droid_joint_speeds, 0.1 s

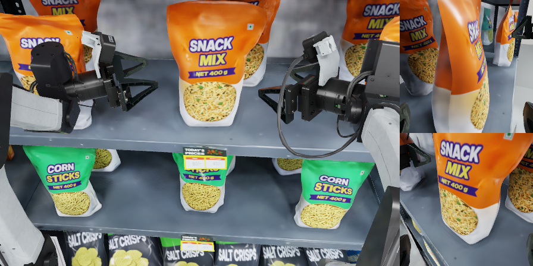R joints -10 62 50 -12 -58 -20, 318 -165 177, 63 75 -22, 76 -65 -2, 98. L joints 2 91 45 53 69 -9, 375 107 151, 39 -92 4, -92 -39 3, 97. Camera -246 -51 551, 74 5 -67, 7 -100 0

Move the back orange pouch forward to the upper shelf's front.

done
